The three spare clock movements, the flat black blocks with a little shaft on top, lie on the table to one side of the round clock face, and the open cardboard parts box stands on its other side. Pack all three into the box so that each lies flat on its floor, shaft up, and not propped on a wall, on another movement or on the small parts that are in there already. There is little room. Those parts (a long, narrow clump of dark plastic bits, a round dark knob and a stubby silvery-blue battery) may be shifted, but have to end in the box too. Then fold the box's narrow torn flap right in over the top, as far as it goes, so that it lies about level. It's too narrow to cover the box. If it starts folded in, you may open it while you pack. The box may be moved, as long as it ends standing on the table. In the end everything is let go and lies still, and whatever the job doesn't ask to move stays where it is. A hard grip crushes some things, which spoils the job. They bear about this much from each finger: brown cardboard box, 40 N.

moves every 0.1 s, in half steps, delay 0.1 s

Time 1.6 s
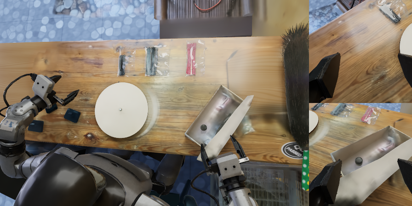C577 R519652245474549583595496531080e506647174 L396652292539565565580511441080e367633224

R496500524489486493500 L493530487503498506500
R498500518493492493500 L495522491
R501500516491492493500 L497520490
R501500516489490491500 L493522487502498504500
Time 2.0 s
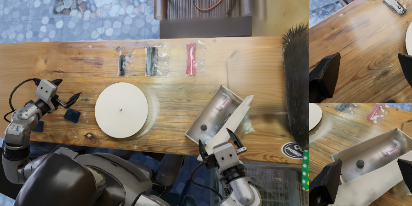C577 R517652248469555578592495540080e512644178 L394657290536565567581514443080e368635219

R500498520487488489500 L492526483
R500500518489490491500 L494524483502500504500e507496467
R501500516487490489500 L494522481502498502500e509492463
R501500514483488486500 L494520479
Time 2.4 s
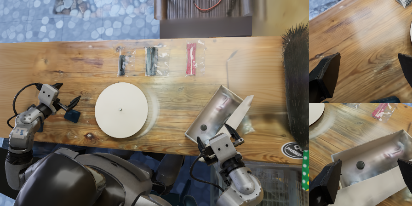C577 R516653251465562570587494548080e516640181 L392661288533566568582516445080e369636214

R501500514483488486500 L494518479504498498500
R501500510487492491500 L496514482
R501500508487494491468 L498514478502498498500
R503496508487492489468 L496512474500496498500
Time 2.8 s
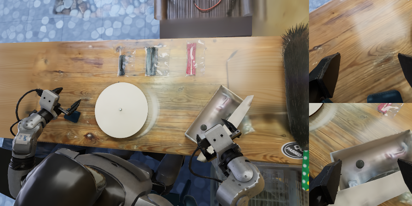C577 R515654253465571561583493555074e520634186 L390664285532564570584516447080e372636208

R503496508485490487481 L495514469498496496500
R503496506489494491500 L498510476e513484471
R502498504491496491500 L498506476500498496500e513482469
R504496504491496491500 L494504473501494494500
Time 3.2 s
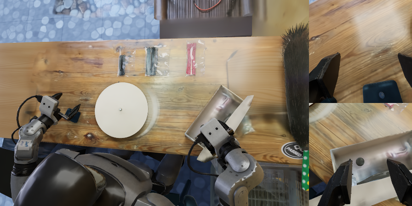C577 R514654254467579552579494561049e523629189 L388666280531564570585514450080e375636202

R503494506491494489500 L495502469501492492500
R503494506491496491500 L499502472499494494500
R506494505493498493500 L499502470497494494500
R506494503493498491500 L499498468497494494500
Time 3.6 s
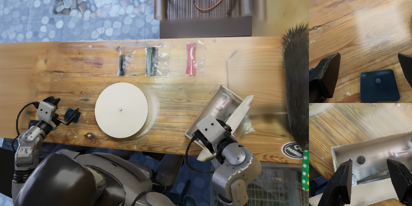C577 R513655254468584544576494565049e524625192 L386667276528563573589511456080e378634197

R506492505493498491500 L495496465497492492500
R506492505495498491500 L497494470499494494500e521472472
R506492505495498493500 L499494472499492492500e518470476
R508492505495498491500 L500494474497492492500
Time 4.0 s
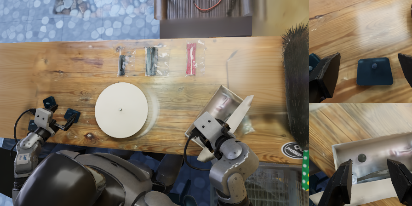C577 R513655254470587538574495568049e525622195 L384667270526563573592507461080e382632192

R508490505497498492500 L498492476497490492500
R510492505497500492500 L498492476497490494500
R510492505499500492500 L500492480499494494500
R509490507501500492500 L502494482498494496500
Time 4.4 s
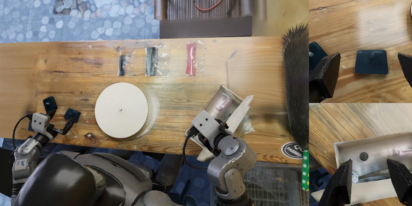C577 R512656254471590533571497570049e525620196 L382666266524563574594503467080e385628189

R511490507499500492500 L502494482496494496500
R509488509501500492500 L500496480494492495500e511472489
R511490507499500492500 L502496482494494495500e509470491
R512490505499502492500e500480504 L501496484496494496500
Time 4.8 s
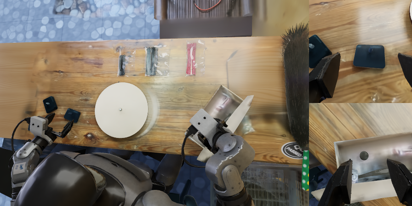C577 R512656254473592530570498571049e526619198 L382666263522564573596501470080e388626187

R511486507503502492500e500480502 L503498490
R508490505499500492500 L503498494
R503492506495496489500 L504500496
R507492507492494483500 L504500496
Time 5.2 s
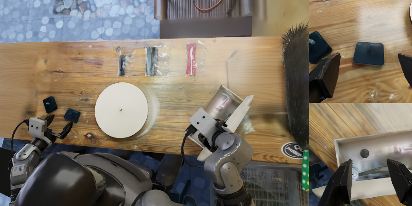C577 R512656254476593526569498572049e526617199 L382665262521564573596500472080e388624186

R508496503488496483500 L502500496e500480500
R508500499486496483500 L504500496e500478500
R508500499488496483500 L504498498
R508500499488494483500
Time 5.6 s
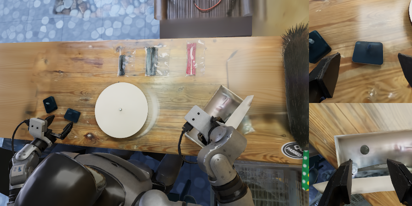C577 R512656253483597516565499576049e526615204 L382665262521565573596499472080e388622186

R506498501488494483500e496474524
R506498501490494481500e496472526
R504502496488496483500
R506508497489498487500
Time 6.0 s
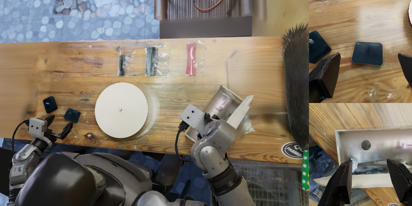C577 R512657252492599507561500579049e525612209 L382665262521565573596499473080e388622186

R506504505495498488500 Le498482502
R507500507497498490500 Le496482502
R505498509499498490500e495480514
R505494511503500492500e495476508
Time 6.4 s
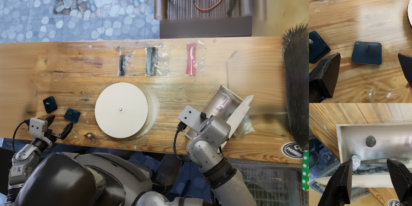C577 R512660251498600499559502581049e525611212 L382665262522565573596499472080e388620187

R503496506
R503496506
R503490512506500499500
R505488512506500499500
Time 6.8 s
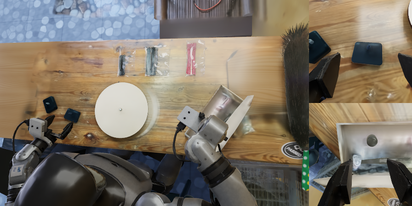C577 R512661250499600497559503581049e524609213 L382665262522565573596499473080e388620187

R505486514508500499500
R505488512506500499500
R503492510
R501494506
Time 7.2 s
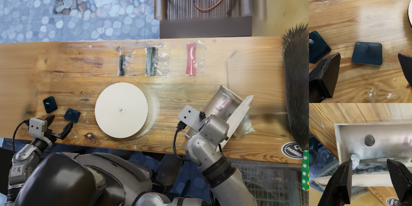C577 R513660251500600499559501580049e524608213 L382665262522565573596499473080e388620187

hold
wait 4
R498512502498500496500 L502510504500504500500
R498524504495498491500 L503518508500506500500
R498534504491500487500 L503524510500508500500
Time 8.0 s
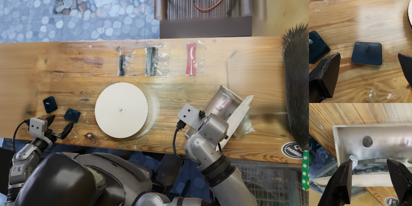C577 R512660252501600499559500581049e524609214 L382666262523565573596498472080e387620187

R502528498491500489500 L503518506500506500500
R504526498493502489500 L503518508500506502500
R504528500493500489500 L505520511502508502500
R500534502491500489500 L505524512502508500500
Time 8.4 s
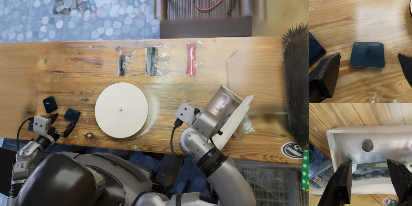C577 R512665253507600495557500582049e523611219 L383669264526565572595498468080e385623189

R504526498493502491500e492502523 L503520508e487506511
R507528495493504491500e494502518 L503518506500506502500e485502513
R505532490491502493500 L505518509
R503532492491502493500 L503518510500504502500
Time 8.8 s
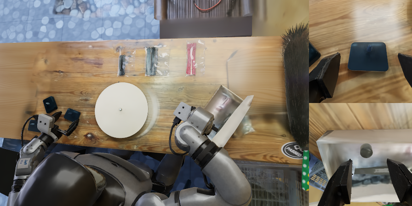C577 R512669254512599493557499582049e522612223 L384673265528565571594498465080e382625191

R505534490493502493500 L505516511
R507534491493504493500 L503514508
R509530491495502493500 L504512504
R509520495496502496500 L504510504
